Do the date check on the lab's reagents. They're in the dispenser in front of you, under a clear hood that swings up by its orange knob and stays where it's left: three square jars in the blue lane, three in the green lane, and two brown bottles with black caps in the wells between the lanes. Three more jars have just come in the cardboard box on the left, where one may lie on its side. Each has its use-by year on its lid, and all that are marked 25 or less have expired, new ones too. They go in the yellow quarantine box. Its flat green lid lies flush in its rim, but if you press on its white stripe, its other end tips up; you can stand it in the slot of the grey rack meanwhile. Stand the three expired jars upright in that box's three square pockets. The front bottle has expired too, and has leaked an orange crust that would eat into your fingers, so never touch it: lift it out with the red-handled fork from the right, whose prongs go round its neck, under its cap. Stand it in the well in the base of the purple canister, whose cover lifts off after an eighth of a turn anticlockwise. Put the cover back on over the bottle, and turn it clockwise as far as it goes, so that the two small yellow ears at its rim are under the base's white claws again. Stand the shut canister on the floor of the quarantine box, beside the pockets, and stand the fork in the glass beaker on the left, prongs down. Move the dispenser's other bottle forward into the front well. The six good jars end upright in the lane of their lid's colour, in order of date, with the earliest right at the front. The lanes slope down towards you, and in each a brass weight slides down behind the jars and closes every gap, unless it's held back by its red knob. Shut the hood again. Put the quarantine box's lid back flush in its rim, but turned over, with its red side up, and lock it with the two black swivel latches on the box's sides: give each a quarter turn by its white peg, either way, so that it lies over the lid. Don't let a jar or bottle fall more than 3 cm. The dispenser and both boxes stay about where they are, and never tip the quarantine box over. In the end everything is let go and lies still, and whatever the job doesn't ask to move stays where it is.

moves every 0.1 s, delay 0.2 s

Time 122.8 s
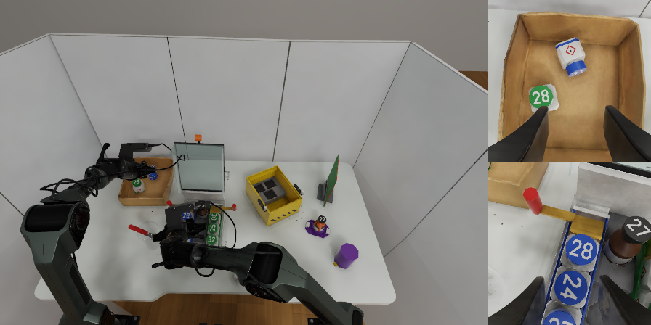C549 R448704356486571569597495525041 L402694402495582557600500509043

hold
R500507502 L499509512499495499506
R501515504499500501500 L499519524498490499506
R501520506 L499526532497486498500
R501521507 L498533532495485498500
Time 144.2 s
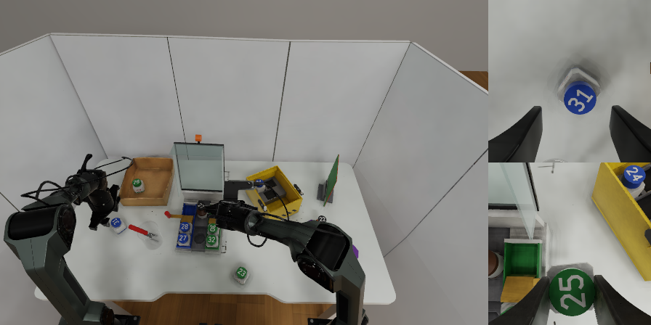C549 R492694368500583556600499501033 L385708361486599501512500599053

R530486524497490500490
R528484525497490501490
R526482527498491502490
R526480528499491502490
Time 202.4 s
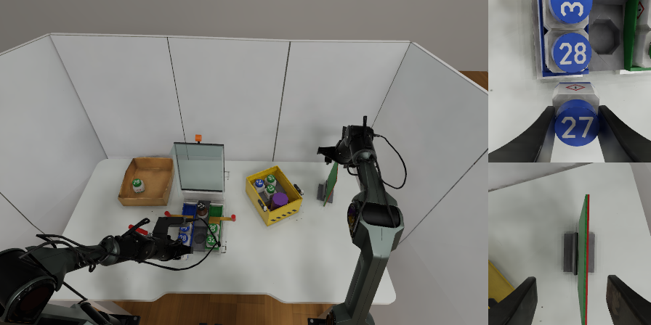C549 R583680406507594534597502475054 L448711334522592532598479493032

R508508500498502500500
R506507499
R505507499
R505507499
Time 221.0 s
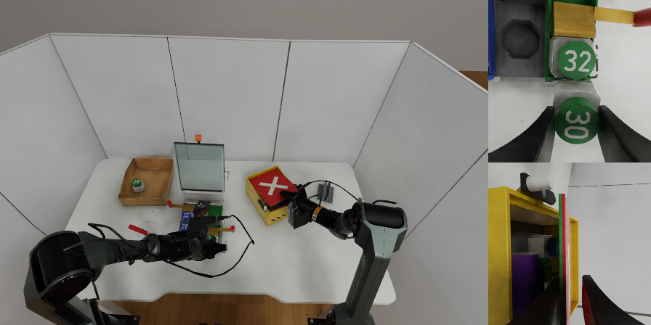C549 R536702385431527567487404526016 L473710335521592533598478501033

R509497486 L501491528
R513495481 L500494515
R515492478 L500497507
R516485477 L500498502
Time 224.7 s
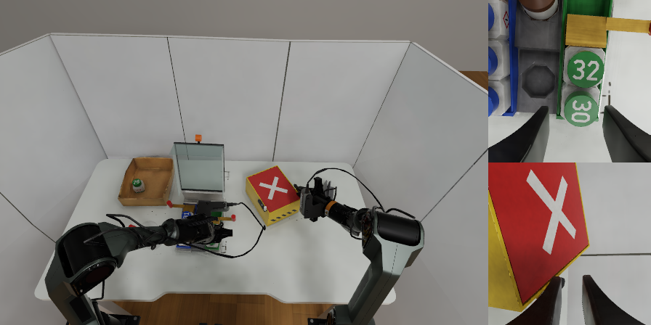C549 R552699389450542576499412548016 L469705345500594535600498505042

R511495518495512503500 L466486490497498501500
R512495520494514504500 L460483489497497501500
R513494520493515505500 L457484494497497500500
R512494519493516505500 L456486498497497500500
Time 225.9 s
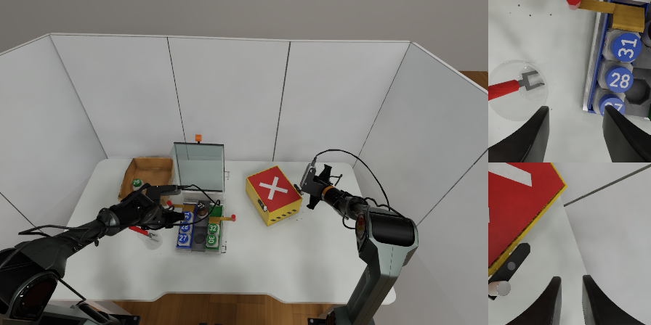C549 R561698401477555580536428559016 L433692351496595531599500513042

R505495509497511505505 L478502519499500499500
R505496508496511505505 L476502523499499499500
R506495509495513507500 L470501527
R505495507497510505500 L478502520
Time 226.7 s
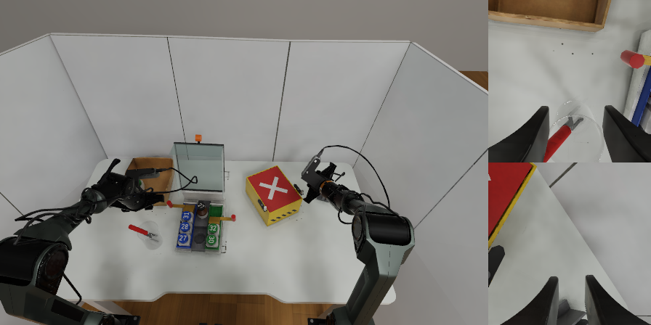C549 R564698404488560579556438555020 L416692364495595529599500516042

R503494506496515508500 L475510533499498498500
R503494505496514508500 L477511533498498499500
R502494504496514508500 L480513534498498499505
R501494503495514509500 L482515535498498499505
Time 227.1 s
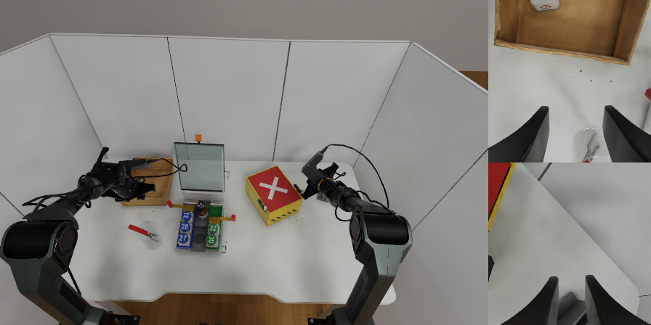C549 R565697405496564576570448548020 L405694376494596528598500519042

R500494503495514509500 L483516536
R499494503497510506500 L490512524
R499494502497509506500 L490512524499498498500
R498495501497510507500 L489513528499498498500
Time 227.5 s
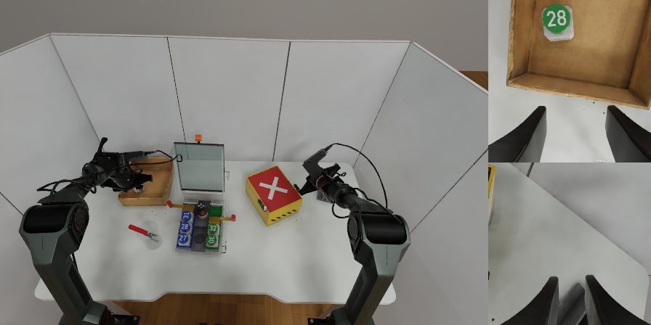C549 R566697405501568573580455541020 L400698387493596527598501521046

R498495500497512508500 L487515535499498498500
R498495501498510506500 L490513524
R497495500497510506500 L490513524499498498500
R497495500497510505500 L489514529
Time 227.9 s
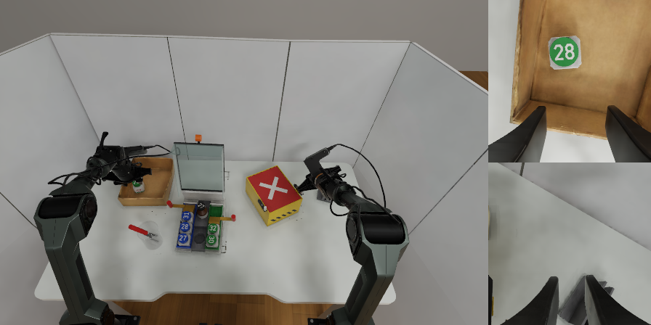C549 R565697405504571570587464532020 L396702396493596526597501523046

R496495499496511506500 L487515536499498498500
R496496499497509506500 L491512524
R495497497496511507500 L496508510
R494498494494514509500 L500503501
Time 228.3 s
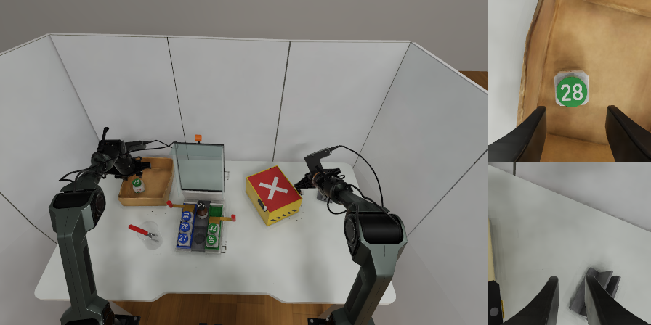C549 R565697404507574567593470523020 L391707406492596525597502524046

R491499491492518512500
R490500489492519512500 L502501500
R488502487491520513505 L502501500
R487503486490520512505
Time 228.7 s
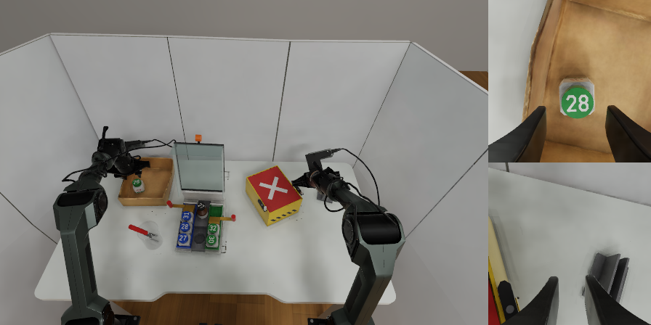C549 R563697401510580559598483507020 L390708408492597524597501525046

R486503484490520512500
R484504482489519511500
R483505480488519511500
R482505479488519511500
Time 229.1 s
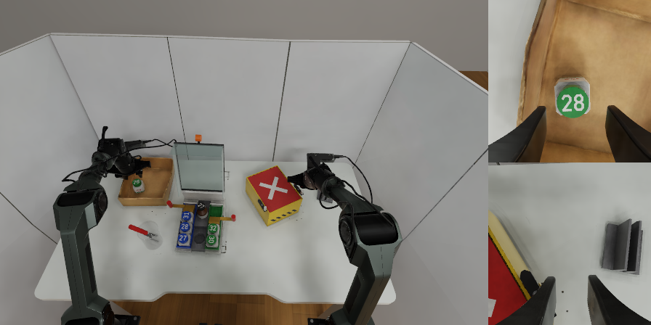C549 R560698397511586550599494489024 L391708408494597524597500525046

R486511486491513507500
R492517492495507503500
R496521498497502501500
R497523499
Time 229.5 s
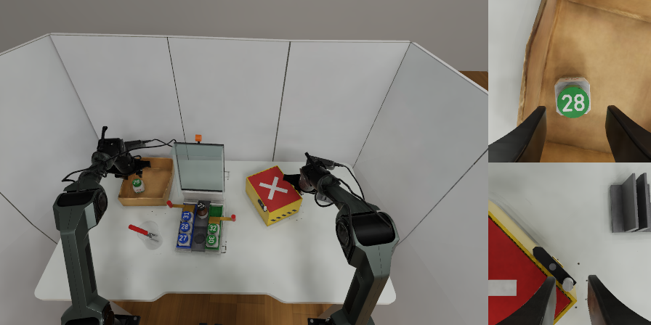C549 R556699392511591539595502470024 L391708408494597524597500525046

R492518502
R487511504
R483506505
R482503506
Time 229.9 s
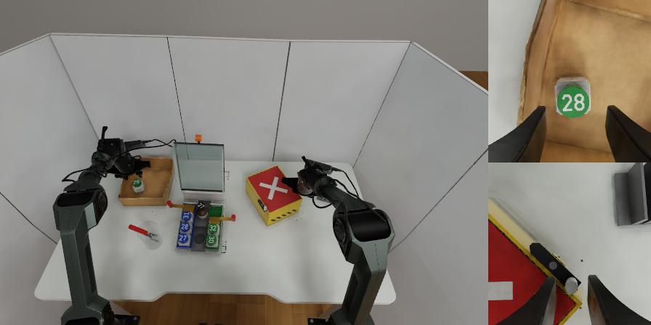C549 R555704391510592538595502468024 L391708408494597524597500525046

R484501506
R485501506
R485500507
R486499507
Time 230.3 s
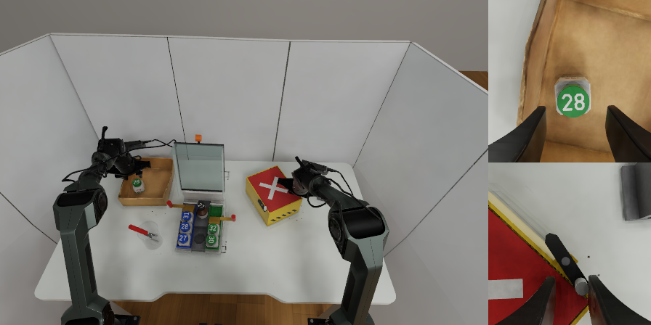C549 R551705392511593536594501467025 L391708408494597524597500525046

R487499507
R487500506
R489501505
R492501503
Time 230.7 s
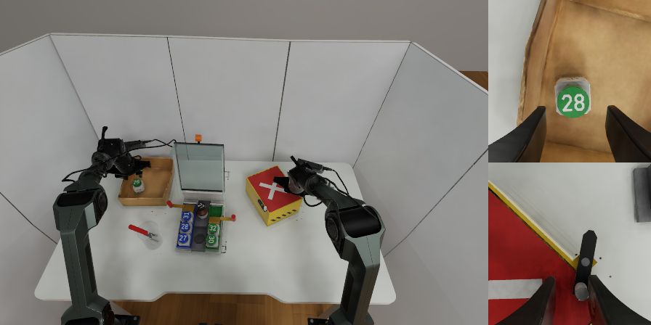C549 R548705393510592537595502468025 L391708408494597524597500525046

R495502502
R496502501
R496502501
R496502500
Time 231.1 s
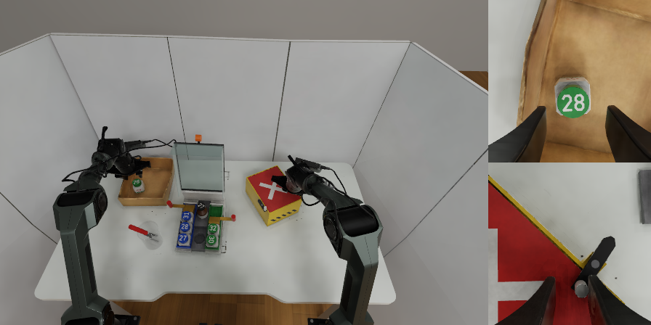C549 R546705394510592538595503468025 L391708408494597524597500525046

R496502501
R497502500
R498501500
hold
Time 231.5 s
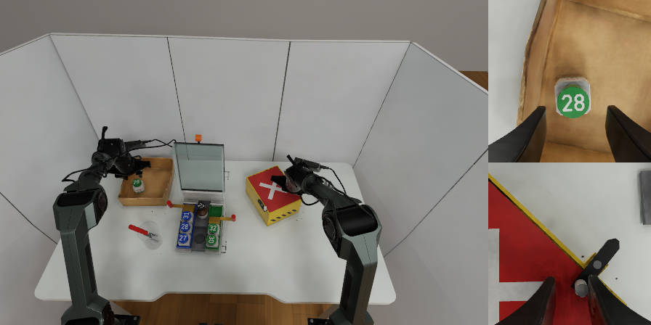C549 R546705394511592537595502469025 L391708408494597524597500525046

hold
hold
hold
hold
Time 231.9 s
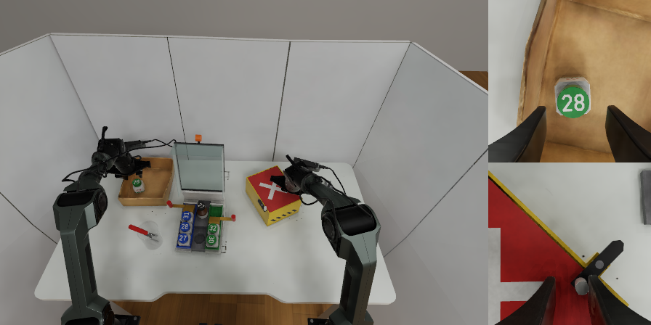C549 R546705394511592537595501469025 L391708408494597524597500525046

hold
R503498499 L499512501500502500500
R506495498 L498523501501504500500
R505484498 L498529502500503500500
R505473498 L499531502
R492475490 L500522502
R480482482 L500513502
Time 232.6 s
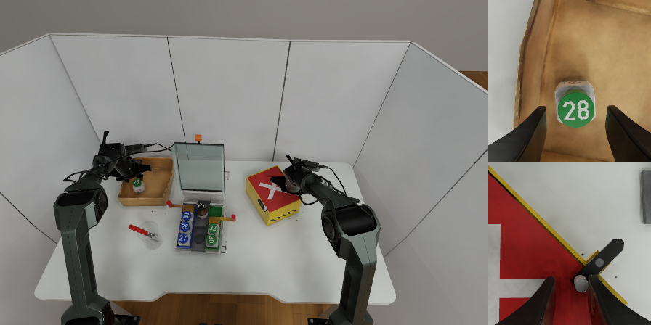C549 R546704394511593536596500471025 L390714408494597525597500522046

R470491476 L500507502
R479496480 L500504502
R481497479 L500503502
R479497477 L500502501
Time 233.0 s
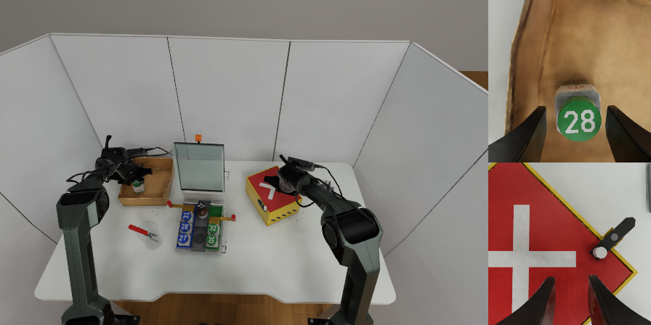C549 R537700388510593536596501471025 L390719408495597524597500522046

R475497473
R481497480
R481497480500502500500
R479497478
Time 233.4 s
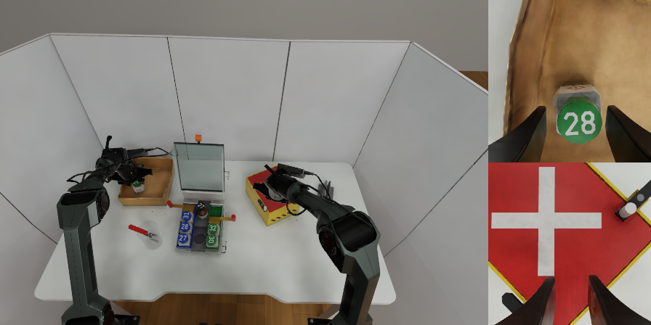C549 R529700381510593537596501471025 L390719408495597524597500522046

R475497474
R482497480
R494503490
R503510497
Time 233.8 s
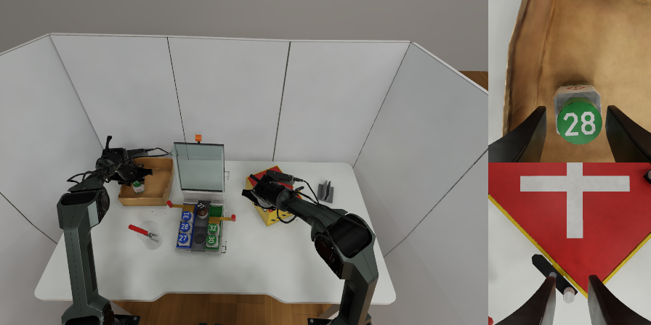C549 R520700374510593536596501471025 L390720408495597524598500522046

R507515500
R506518501
R499514503 L500499501501500500460
R492508504 L500499501501500500460
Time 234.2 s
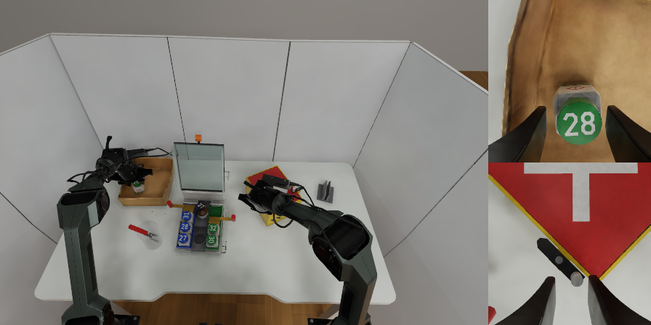C549 R518703372511592536596501471025 L390720408495597524598500522046

R487503506 L500492500500500500467
R483499508 L500486499500500500468
R480498510 L500473498500500500468
R477497512502500503500 L501462498500500500468
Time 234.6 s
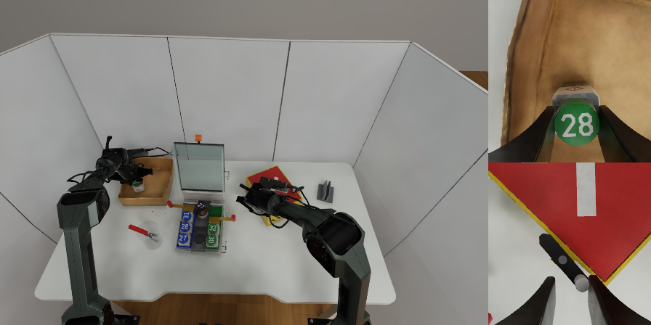C549 R517706372513593535595498469025 L390719409495597525598500522033

R486497508 L503457487501501500490
R494499504 L505457476502502499490
L508461467502503499490
R500499500 L506475476501503499490
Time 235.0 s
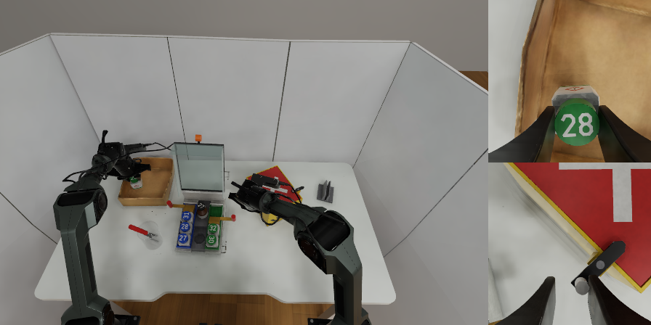C549 R510705376511592537596501470025 L390711407495597525598499522033

R502497500 L506476478502503499490
R504496499 L507473475503503499490
R505494499 L508469468503503498490
R506494500 L505475478503502499490
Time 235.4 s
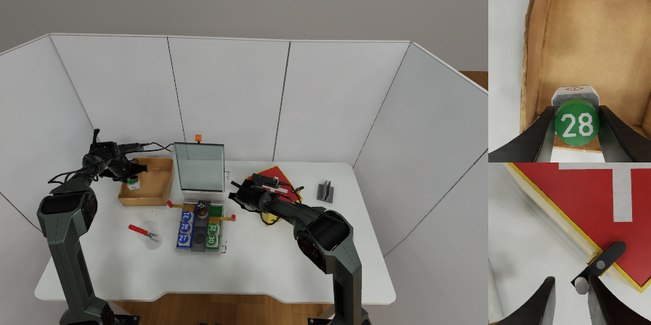C549 R510705375511592537595501470025 L393701397498597526598498518033

R505483499 L509471473503503498490
R505473499 L513467463503504498490
R520471501501504500510 L518468459503504498490
R533475503502508501510 L520472462504504498490
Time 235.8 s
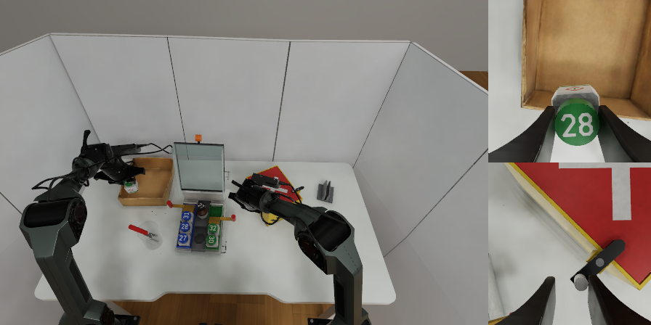C549 R510703375511593536595501470025 L396692388501596528599495515033

R542480503502510501505 L521479467503503498490
R549485502502512500509 L527486469503504498490
R551487501502512500509 L532489470503504498490
R549487501502512500505 L533492471503504498490
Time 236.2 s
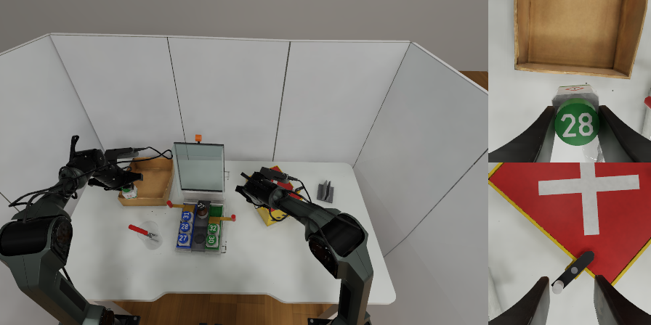C549 R518696376512592537593503465036 L401685377503595531599493512033

R549486502502512500509 L535495472503503497490
R548485502502512500509 L537497473503502497490
R549485501502512500505 L539499473503502497490
R536490499502508500500 L527499481503501498490
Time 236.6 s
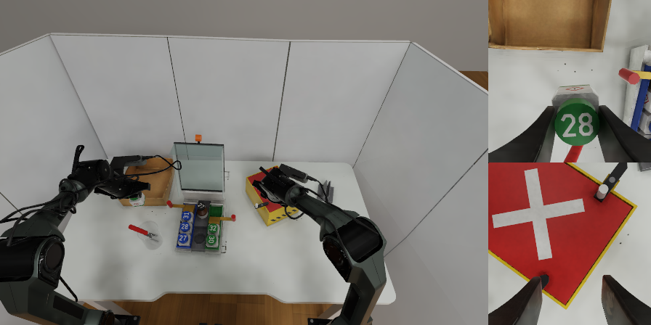C549 R531693377515592537588504453048 L411683368506594533599491506033

R536491498501508500509 L526500481503501499490
R538490499501509500509 L528500480503502499490
R544487499501510500505 L534500475503503499490
R535490498501508500500 L525500481502502499490
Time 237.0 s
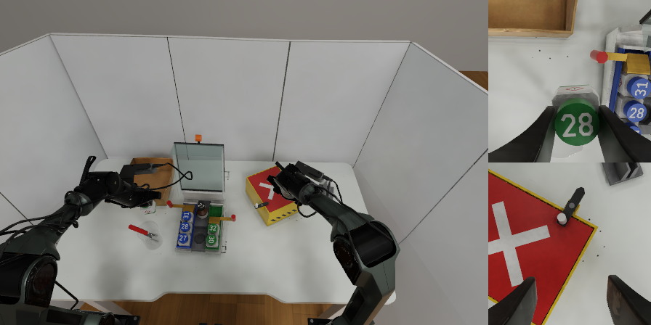C549 R544689379519591537583505444059 L423684361510593535599488504033

R522494497500505499500 L525500481503501499490
R511498496 L527500480503502499490
R507498496 L533500475503502499490
R506498496 L524500482503502499490
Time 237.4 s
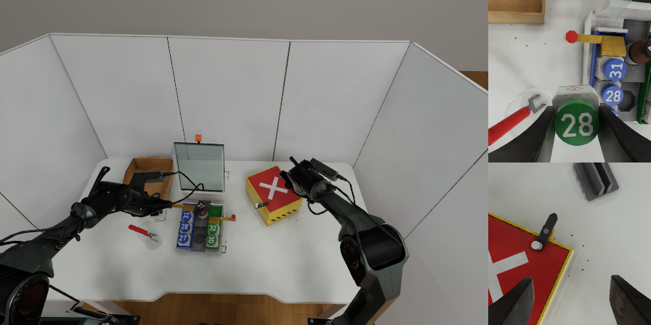C549 R551687379521591536579506439059 L431684355512592536599487501033

R505498497 L524500481503502499490
R504498497 L527501479503502499490
R504499498 L534501475503502498490
R503499499 L524501482503501499490
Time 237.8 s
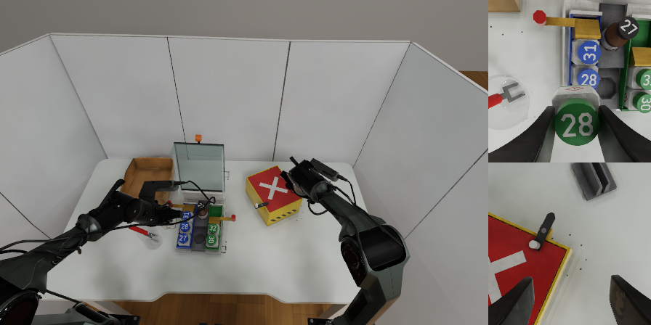C549 R552687379522591536579506439059 L441685349514592538599486498033

R502500500 L524504483503502498490
L527508482503502498490
L533510479503503498490
L533516481503503498490
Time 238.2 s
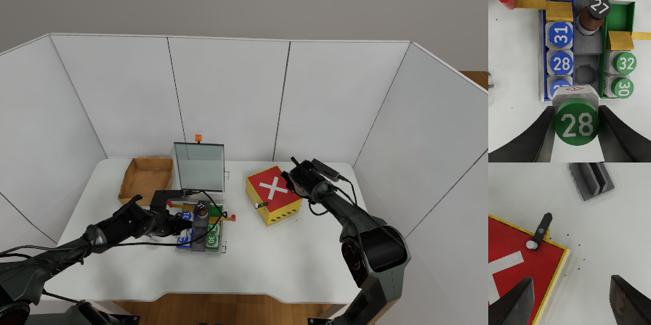C549 R552687378522591536578506438059 L451687341517591539599484495033

L533522483503503498490
L532527484503503499490
L522519489502502499490
L521520490502502499490
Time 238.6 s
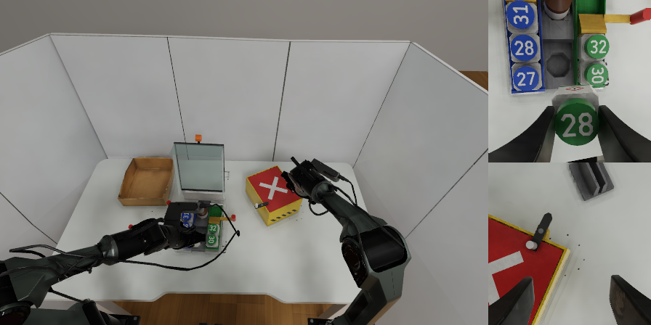C549 R552687378522591536578505438059 L462693336520589541598482491033

L521522490502503499490
L523525488502503499490
L520522489502503500490
L513515493
